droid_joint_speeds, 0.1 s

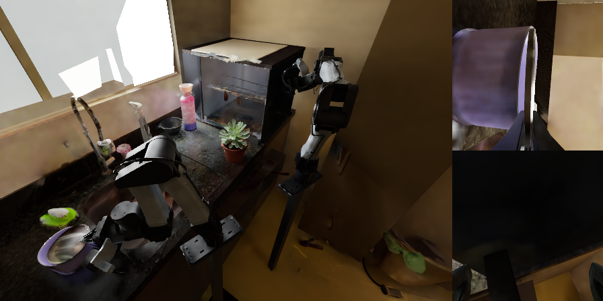R joints -51 68 74 -53 -41 -35, 273 -389 313, 83 2 -55, 2 -100 0, 98. L joints 61 108 14 82 0 -90, 188 562 80, 49 85 -21, 10 18 98, 6. Camera -302 393 661, 64 -45 -62, -58 -82 0

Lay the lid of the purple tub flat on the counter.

[0.00, 0.00, 0.00, 0.00, 0.00, 0.00, 0.00, 0.02, -0.73, -0.02, -0.74, 0.02, 0.00, 1.00]
